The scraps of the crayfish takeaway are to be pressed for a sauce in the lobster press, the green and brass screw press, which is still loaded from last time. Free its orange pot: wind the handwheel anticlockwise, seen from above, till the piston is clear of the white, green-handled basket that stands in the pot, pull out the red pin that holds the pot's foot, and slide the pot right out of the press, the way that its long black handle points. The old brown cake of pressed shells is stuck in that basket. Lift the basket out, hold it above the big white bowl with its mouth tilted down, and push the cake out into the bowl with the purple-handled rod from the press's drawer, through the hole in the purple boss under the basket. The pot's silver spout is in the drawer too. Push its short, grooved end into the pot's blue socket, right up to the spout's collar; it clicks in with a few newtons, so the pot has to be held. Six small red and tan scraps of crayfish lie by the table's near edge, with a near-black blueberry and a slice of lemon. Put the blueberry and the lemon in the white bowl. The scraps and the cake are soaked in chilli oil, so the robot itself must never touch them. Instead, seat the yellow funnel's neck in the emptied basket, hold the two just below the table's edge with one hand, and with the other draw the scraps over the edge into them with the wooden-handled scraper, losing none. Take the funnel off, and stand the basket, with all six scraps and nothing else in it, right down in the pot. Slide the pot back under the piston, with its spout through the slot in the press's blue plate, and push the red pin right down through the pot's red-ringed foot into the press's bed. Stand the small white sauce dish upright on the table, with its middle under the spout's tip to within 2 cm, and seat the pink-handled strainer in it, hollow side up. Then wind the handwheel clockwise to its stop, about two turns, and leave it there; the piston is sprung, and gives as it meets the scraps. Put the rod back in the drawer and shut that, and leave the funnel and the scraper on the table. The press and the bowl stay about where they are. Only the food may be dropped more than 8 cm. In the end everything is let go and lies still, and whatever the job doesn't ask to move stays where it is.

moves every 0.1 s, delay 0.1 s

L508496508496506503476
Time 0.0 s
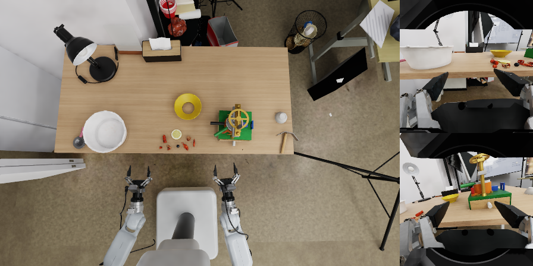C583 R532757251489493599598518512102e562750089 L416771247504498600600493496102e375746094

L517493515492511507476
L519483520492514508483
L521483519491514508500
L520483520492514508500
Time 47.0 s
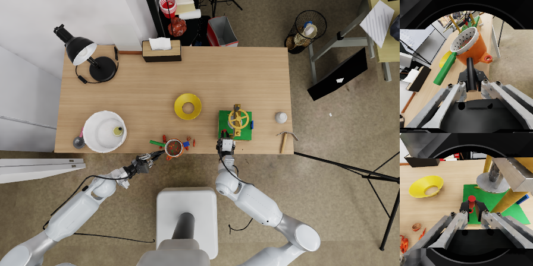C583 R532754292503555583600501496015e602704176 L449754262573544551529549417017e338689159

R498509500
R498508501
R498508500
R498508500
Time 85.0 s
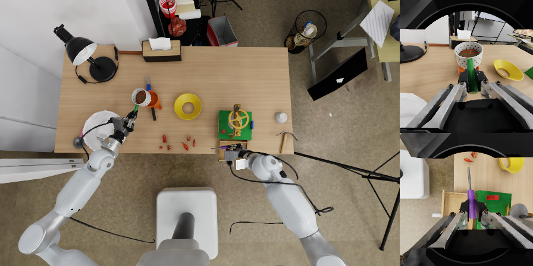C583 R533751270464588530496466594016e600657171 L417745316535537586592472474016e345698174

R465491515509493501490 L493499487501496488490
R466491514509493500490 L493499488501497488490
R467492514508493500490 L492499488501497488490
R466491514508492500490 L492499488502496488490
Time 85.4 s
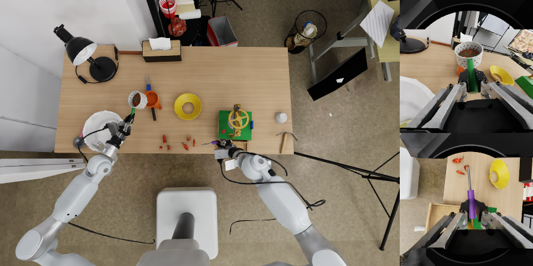C583 R517747278460583538487453587016e597657177 L413743311536528589587455479016e343699167

R467491515509493500490 L492499488502496488490
R467491516509493501490e492503516 L493500487501496488490
R466492515509493501490e492505516 L492499488501496488490
R467492516509493501490 L493498488501496488490e496506486
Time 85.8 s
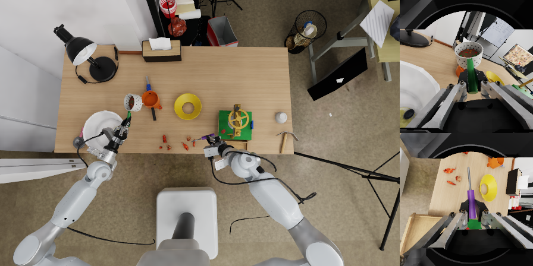C583 R504743284455577545479442579016e593657183 L409742306534520592579440483016e341701162

R466491515509493500490 L493499488501496488490e497506486
R468491516509493500490 L493499487501496488490
R467490516509493500490 L492499487501496488490
R468491516509493500490 L492499488502496488490
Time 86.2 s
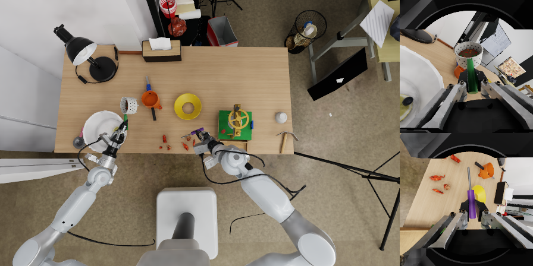C583 R493740290452572550472434570016e588657189 L406741302532514594569429487016e340701157

R467491516509493501490e487507518 L492499488502497488490
R468491516509493501490e488509518 L493500487501497488490
R467491516509494501490 L492499488501496488490
R466490516509494501490 L493498488501496488490
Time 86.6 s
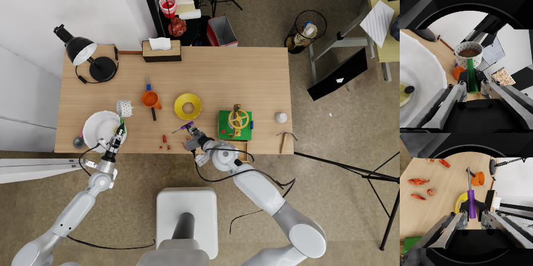C583 R480735297446565554467425557016e583658196 L402740298528506596556418489016e339701153

R467491515508493500490 L493498488501496488490
R468491516508493500490 L493498488502496488490
R468490517509493501490 L493499489502496489490
R468491517509493501490e483510517 L493500489501496489490
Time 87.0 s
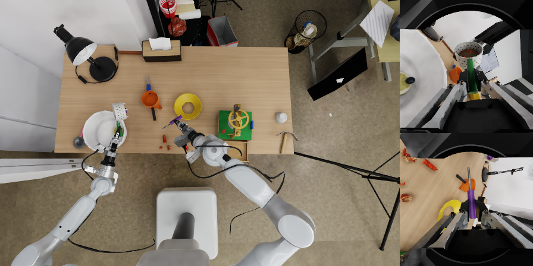C583 R466731303440558555462419543016e575659203 L399739294522500597542410490016e338702151

R468492517509494500490e482511517 L494499490501496488490
R467490517509494501490 L495498490501497488490
R466490516509493501490 L496499491501497488490
R468491517509493501490 L495498492502496488490e502512493
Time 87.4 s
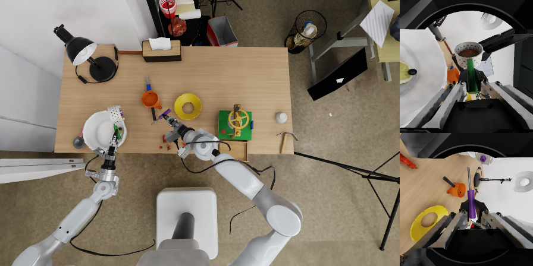C583 R453727309435550557458414528016e567662209 L395738290516495599526404491016e338703149

R468491517509494501490 L496499493502496488490e502515492
R469490517509494500490 L497500493501496488490
R468490517509493500490 L497499494501496488490
R468490517509494501490e476514513 L498498494502496488490
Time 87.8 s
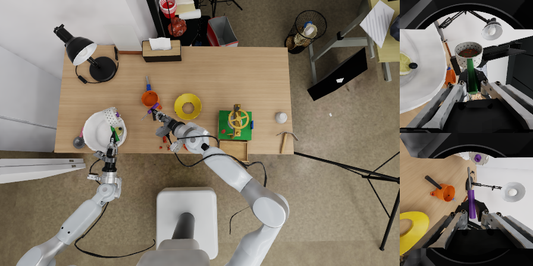C583 R440723315429543556456411512016e558665215 L393737288509491599509401490016e339708146

R469491518509494501490e476517513 L499499495502496488490e505521493
R468491517508493501490 L499500496502496488490e507527490
R469489518509494501490 L498500496501496487490
R469489518509494501490 L498500497501496488490
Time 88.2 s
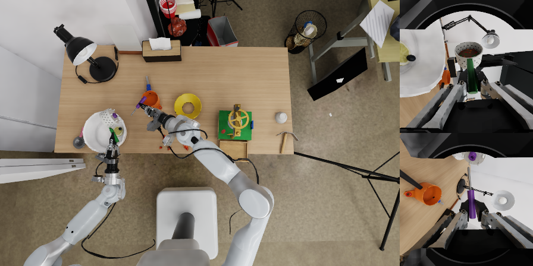C583 R427719322423535554456410496016e547670220 L392737287501488599493401488016e341716144

R468491517509494501490 L500499497502496488490
R469491519509494501490e467521509 L499501498502495487490e517537486
R470493517508494500490e467523508 L499501498501495485490e522542486
R472493515507496501490 L498500498502495486490
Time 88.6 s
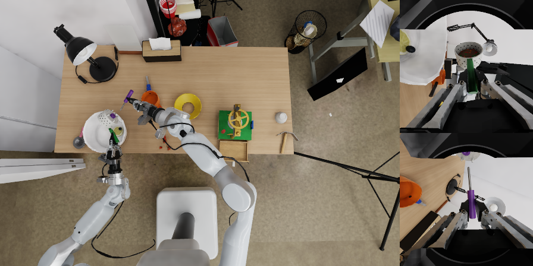C583 R414716327418529549457412481016e534675223 L392737286492487599475404486016e347729139

R478494511506497501490 L499498499502496489490
R485502501503498501490 L499500499501495488490e524533491
R490508496 L500500499502495487490e529536490
R490510492 L500500498502496488490
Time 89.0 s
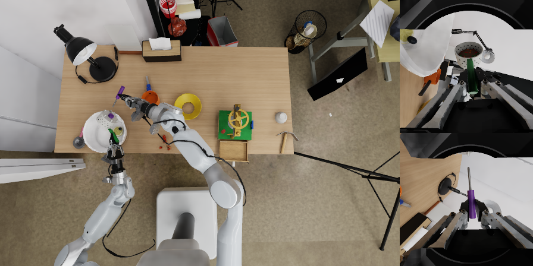C583 R407715329416525549459412475016e527679224 L391737286483487598460410481016e356741136

R491507492e502510501 L499499499501498494490
R494506493e503511501 L499498499501498495490e521521492
R495504495 L500499499501498495490e528526490
R495504495 L500501499501498493490
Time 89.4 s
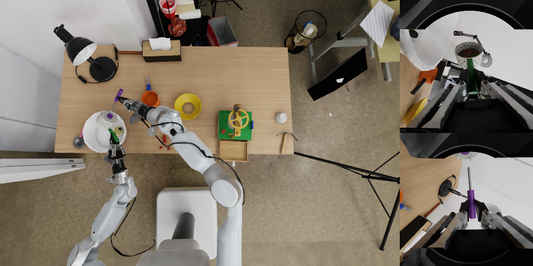C583 R404717327416525548459412475016e527682224 L391737286479488597453414479016e364749134

R494505494 L498499499501498494490
R494505493 L500499499501498494490e525519494
R494506493 L500498499501498495490e531522493
R496505496e502510500 L500500499501498496490
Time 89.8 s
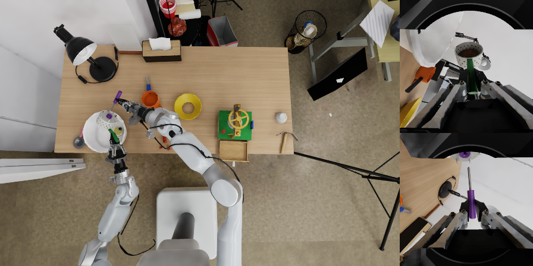C583 R402718325416525548459412475016e527683224 L391737286476489596446419478016e372756132

R498503498e502509500
Le506504498
Le505503498
hold
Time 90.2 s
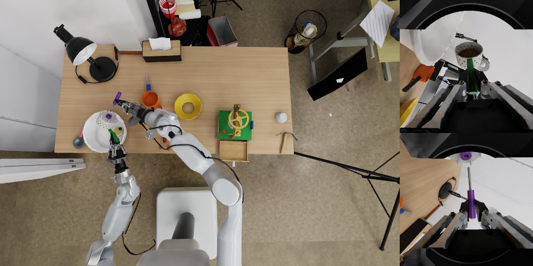C583 R402719324416525548459412475016e527685224 L391737286475489596446420476016e376759131

hold
hold
R499503498
R498505496
R498505495500499499490
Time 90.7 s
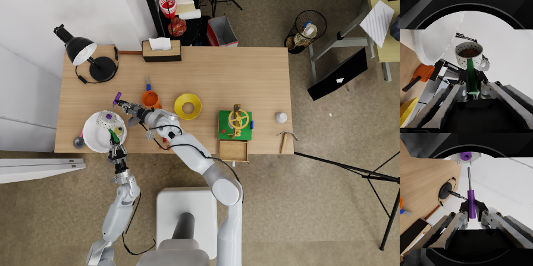C583 R402720324416525548459412475016e528685224 L391737286475489596446419476016e377759131

R497505495
R497505496
R497505496e502508500
R497506495e502510500
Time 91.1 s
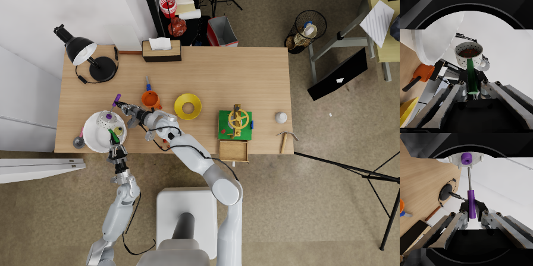C583 R400722322416526548458413474016e528686224 L391737286475489596446419476016e377759131

R496504495
R496503496
R496504496
R495504495
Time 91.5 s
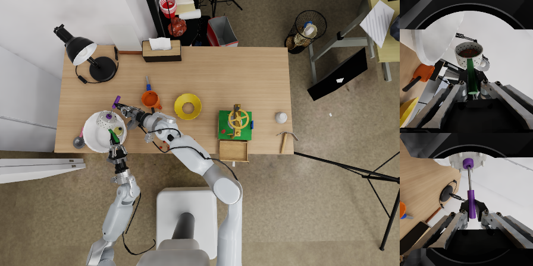C583 R400723321416526548459413475016e528688224 L391737286475489596446419476016e377759131

R495504495
R494505494
R494505495e500509500
R494505494e500510500
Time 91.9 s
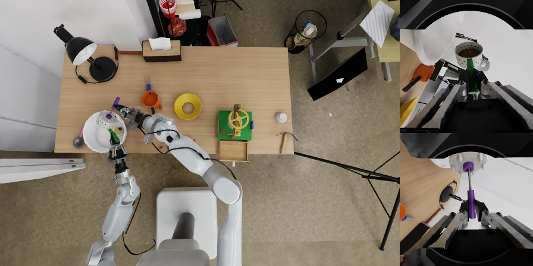C583 R398724320416526548458413474016e528689224 L391737286475489596446419476016e377759131

R494504494
R493505492
R493506492
R493506492
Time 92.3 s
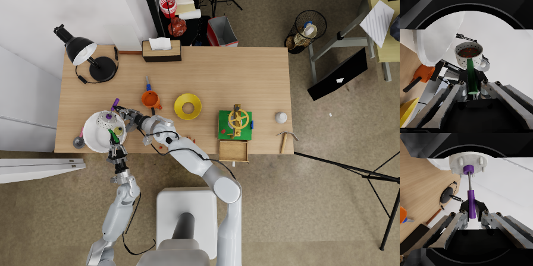C583 R397726318416526548459413475016e528691224 L391737286474489596446419476016e377759131

R493505493
R494505494
R494505494
R494505494e499509499
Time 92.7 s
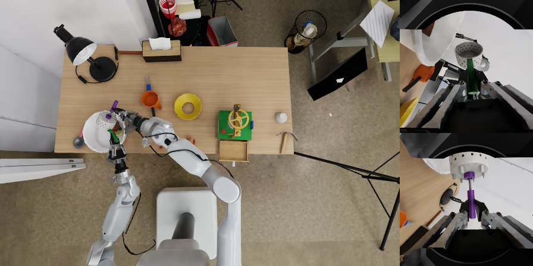C583 R395727317416526548459412475016e528692224 L391737286474489596446419476016e377759131

R493505493e499510499
R495503495
R497501498
R498500499
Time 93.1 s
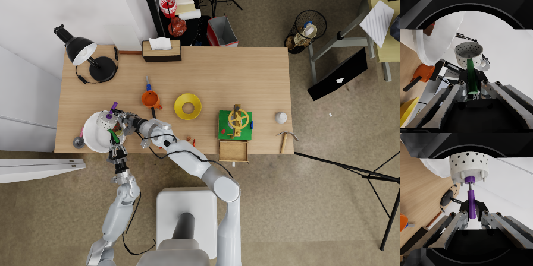C583 R394728315416526548459413475016e528694224 L391737286475489596446419476016e377759131

R498500499
R498500499
R498500499
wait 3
R509492508
R518483517
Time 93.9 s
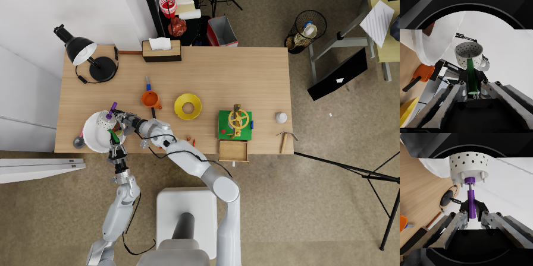C583 R394729315416527546458413475016e528694224 L391737286475489596446419476016e378760130

R517483518 Le517510495
R519481522 L499502500e523513493
R520482521 L497503499
R517483519 L498502500
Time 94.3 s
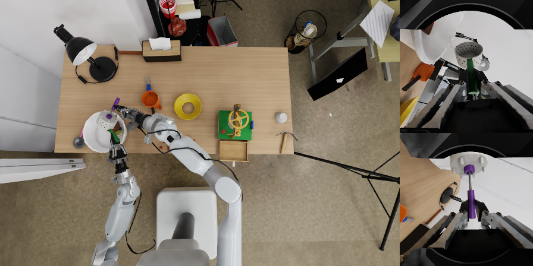C583 R400723321415527546459413474016e530692224 L391736286475488596445420476016e382762129

R524489511499504500490 L502501499499502505490e511505493
R529494501495504500490 L506501498498504510490e505502491
R535498494493506500490e539503495 L505502496497504512490
R533502486493506501490e541507493 L507499496497504513490
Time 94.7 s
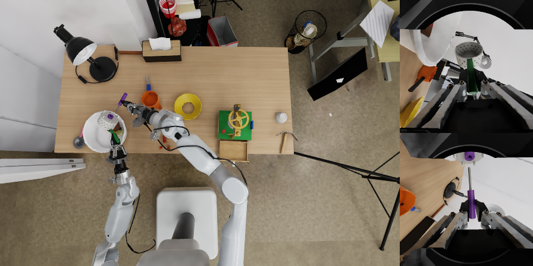C583 R412720324419530551456412482016e538690223 L392737285480488597454413480016e380761127

R527506477492505502490 L509499497498504513490
R528509478491506500490 L509500497498504512490
R529508479491506500490 L508501497497504512490e491493494
R529507479492505501490 L509500496497505513490e491493494
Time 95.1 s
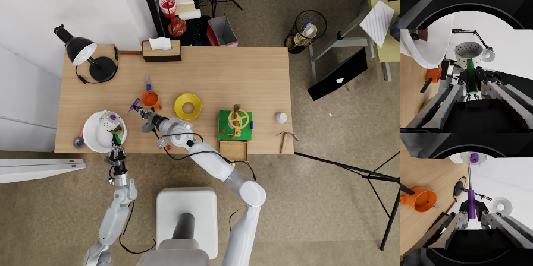C583 R425724317424535554456410497016e553692219 L395737284487488598469406485016e373756126

R530508480492506501490 L508499496498505512490
R530509480491506500490 L506499497498504513490
R529508480491505500490 L507500497498504513490
R530507481492506500490e527507485 L509501497497504512490
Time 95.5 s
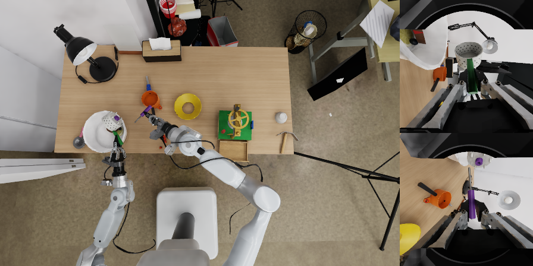C583 R437728309428542556457410512016e565693214 L398736283495489599486402489016e366751125

R531508481492507500490e527508484 L509501496497504512490
R529508480492506501490 L508500496498504513490
R530508480492506501490 L507501497498504513490
R531509481491506500490 L508502497497504513490
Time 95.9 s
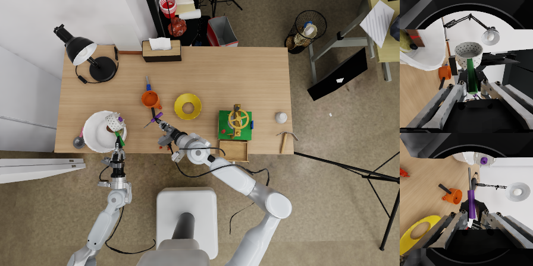C583 R450732303434548558460413527016e575694208 L401737282502492600503400492016e359744125

R530509481491506500490 L508501497497504513490
R531507482492506500490 L509501497497504513490e492490499
R532508481492506500490 L509502497497504513490e493491499
R531509482492506500490 L507501496498504512490
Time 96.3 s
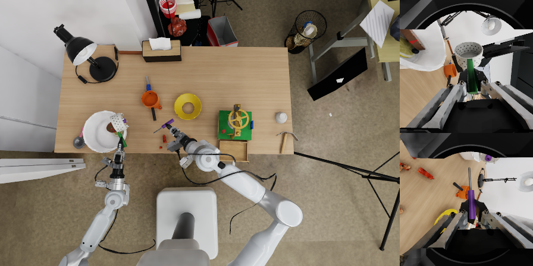C583 R463735295439555557463417541016e584694201 L404738281509497600520402496016e354738126

R531509483491507501490 L506501497498504512490
R532509483491507501490e518505480 L507503497497504513490
R532509484492506500490e518505480 L508503497498504513490
R532509485491507500490 L508501497498504513490
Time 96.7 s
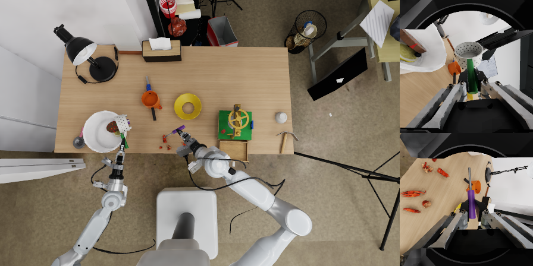C583 R476739289444562555468422554016e591694193 L406738280515502599537407496016e349731127

R534509487491507500490 L507503497498504513490
R533508488491507500490 L507501497498504513490
R535509490491507500490 L507504497498503513490
R534509490491507500490 L507503498498503513490
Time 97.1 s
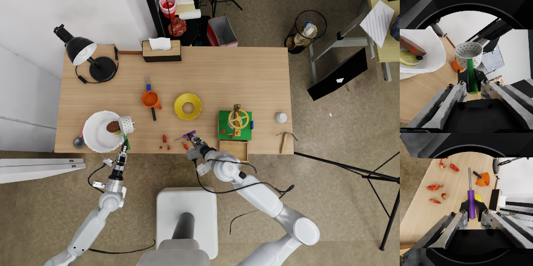C583 R489743283449569551473431567016e597694186 L409740278520508598553415497016e345724129

R536509492491508500490 L507503498498504512490
R535509492491508500490 L506502498498504513490
R536510492491508500490e510503483 L506503498498503513490
R536510493490508500490e509504484 L507503498498503513490
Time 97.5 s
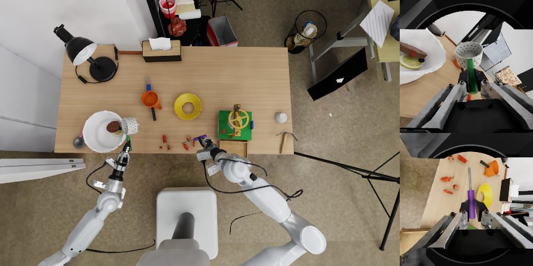C583 R503747280454575547481440578016e601693179 L412742277523516596566425496016e342719131

R536510493490508501490 L507503498499504513490
R537509494491508501490 L506503498499504513490
R538510494491508500490 L506504498498503513490
R537510494490508500490 L506504498498503513490
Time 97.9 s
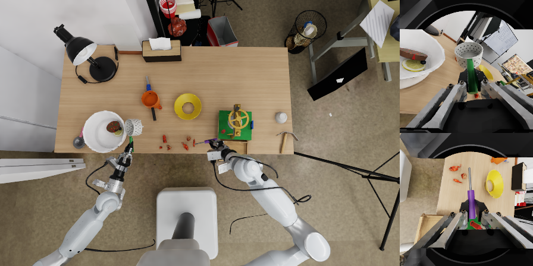C583 R517752276458581541490451587016e604693174 L414745276526524594578438494016e340715133

R537509494490508500490 L507503498499503513490
R538508494491508500490 L506503499499503513490
R538509494491508500490 L506503499499504512490
R538510493490508500490 L505503499499503513490
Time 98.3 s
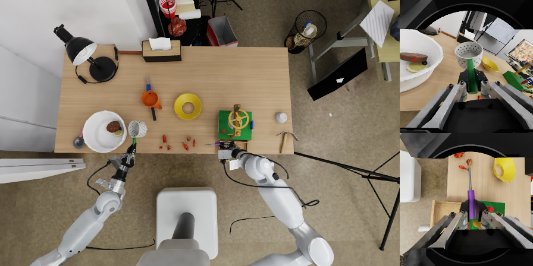C583 R531756273462586533499464593016e606692170 L417748274527531591587452490016e340714135

R537509493490509500490 L505504499499503513490e503508505
R538509494491509500490 L507503499499504513490
R537510493491508500490e502504493 L505503500499503513490
R536510494491508500490e502504495 L505501501500502513490
